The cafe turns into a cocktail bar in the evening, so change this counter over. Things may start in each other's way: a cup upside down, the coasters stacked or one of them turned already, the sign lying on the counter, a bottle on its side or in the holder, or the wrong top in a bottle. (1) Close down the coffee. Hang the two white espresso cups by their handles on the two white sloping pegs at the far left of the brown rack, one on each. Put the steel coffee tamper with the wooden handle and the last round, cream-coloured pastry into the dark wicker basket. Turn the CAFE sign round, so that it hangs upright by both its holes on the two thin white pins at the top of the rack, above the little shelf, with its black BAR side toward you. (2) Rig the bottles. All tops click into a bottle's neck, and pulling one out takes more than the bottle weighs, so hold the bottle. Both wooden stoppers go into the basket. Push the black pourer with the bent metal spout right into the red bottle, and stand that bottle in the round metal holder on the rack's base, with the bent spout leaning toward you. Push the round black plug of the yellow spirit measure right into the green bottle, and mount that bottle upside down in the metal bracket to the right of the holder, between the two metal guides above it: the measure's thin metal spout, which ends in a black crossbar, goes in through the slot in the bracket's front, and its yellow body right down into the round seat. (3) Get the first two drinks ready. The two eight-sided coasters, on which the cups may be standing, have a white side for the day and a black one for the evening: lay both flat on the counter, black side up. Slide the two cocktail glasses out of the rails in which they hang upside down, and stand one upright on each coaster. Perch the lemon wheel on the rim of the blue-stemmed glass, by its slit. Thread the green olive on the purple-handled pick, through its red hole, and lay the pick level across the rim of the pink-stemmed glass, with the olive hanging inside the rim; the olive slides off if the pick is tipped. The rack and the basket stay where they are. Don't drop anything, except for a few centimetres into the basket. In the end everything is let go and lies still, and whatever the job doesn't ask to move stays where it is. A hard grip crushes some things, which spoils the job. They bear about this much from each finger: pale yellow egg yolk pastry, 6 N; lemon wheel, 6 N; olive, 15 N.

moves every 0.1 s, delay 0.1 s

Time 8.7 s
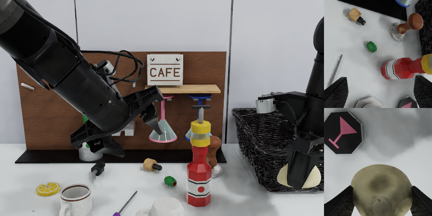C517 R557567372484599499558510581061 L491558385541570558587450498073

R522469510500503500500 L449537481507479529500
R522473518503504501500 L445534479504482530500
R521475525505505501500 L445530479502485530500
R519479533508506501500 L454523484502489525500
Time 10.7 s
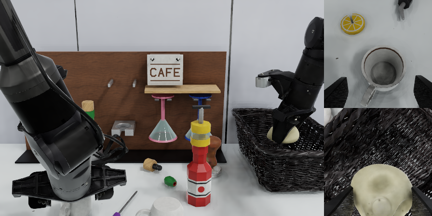C517 R568571422483596523570496571061 L463579377482571568597502524073

R499536498496498501500
R500526501
R501520503
R501510503
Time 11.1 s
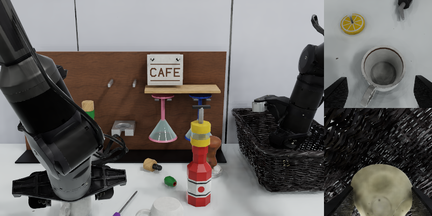C517 R567584420482597516569501573061 L463578377482571568597502524073

R501502502
R501498502
R501496502
R501496502
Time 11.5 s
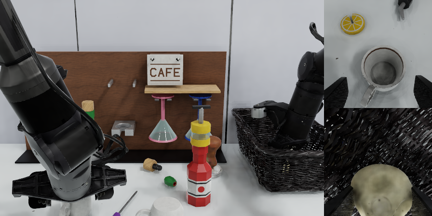C517 R567586421482597516569500573061 L463578377482571568597502524073

R501497501
R501497501
R501497501
R500497501
R500497501
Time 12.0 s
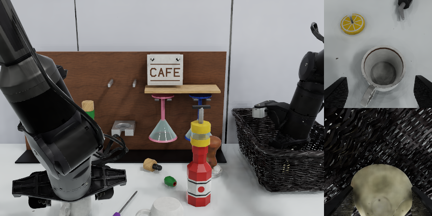C517 R567586421482597516569501573061 L463578377482571568597502524073

R500497501
R500498500
R500498500
R500498501
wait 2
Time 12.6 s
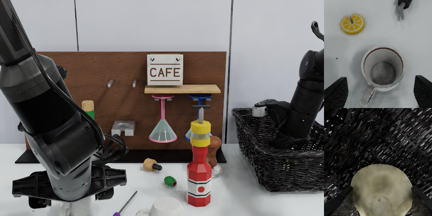C517 R567586421482597517569500573061 L463578377482571568597502524073

hold
R500500500500500500518
R500500499500500500518
R502490497500500500510 L500505506
R504480495 L499510511500500499500
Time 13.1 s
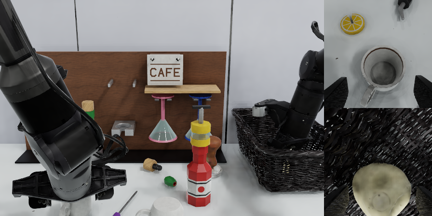C517 R567585421482597517569500573078 L463579377482571568597502524073

R506471492 L498513515
R507467489 L498515517
R506472489 L499515514
R505477491 L499514512
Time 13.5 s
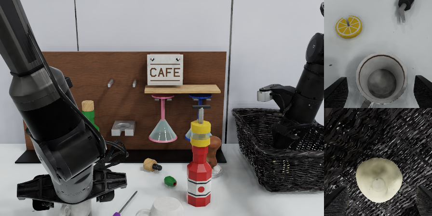C517 R569576420481596519569499572078 L462582381482570569597501524073

R503486494 L499509507
R502493497 L500505503
R502497498 L501502500
R502499499 L501502499
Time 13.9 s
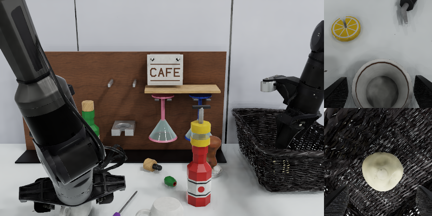C517 R569571419481597518569500573078 L461585384482570569597501524073

R502499499 L501502499
R502499499
R502499500
hold
